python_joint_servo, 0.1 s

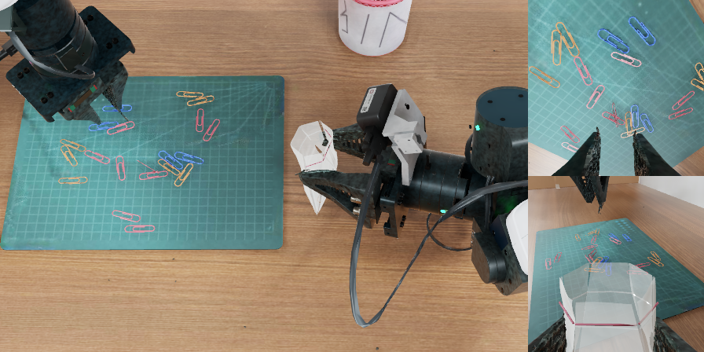R joints 13 123 40 63 -56 -15, 368 -15 69, 32 93 -19, 94 -33 -3, 48. L joints -4 117 94 -62 7 -48, 411 202 93, 8 -13 -99, 70 -70 15, 22. Camera -22 7 715, 50 5 -87, 4 -100 -3
right.servo_j([0.233, 2.144, 0.701, 1.105, -0.977, -0.260])
right.gripper.move(0.048)
left.servo_j([-0.078, 2.035, 1.641, -1.077, 0.123, -0.846])
left.gripper.move(0.022)

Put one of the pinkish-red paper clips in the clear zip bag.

right.gripper.move(0.043)
left.servo_j([-0.051, 2.037, 1.583, -1.042, 0.079, -0.977])
